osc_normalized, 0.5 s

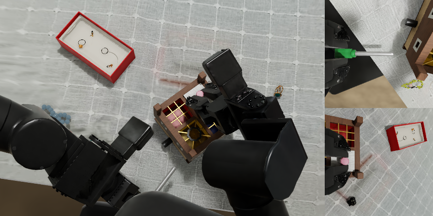R 395 -12 120, 41 41 -82, 70 -71 -1, 16. L 147 75 75, -19 -43 -88, -44 -77 47, 20. Camera 154 39 867, 26 4 -97, 14 -99 0

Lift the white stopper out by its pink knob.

[0.000, 0.000, 0.000, 0.000, 0.000, 0.000, 0.82, 0.000, 0.000, 0.000, 0.000, 0.000, 0.000, 1.00]
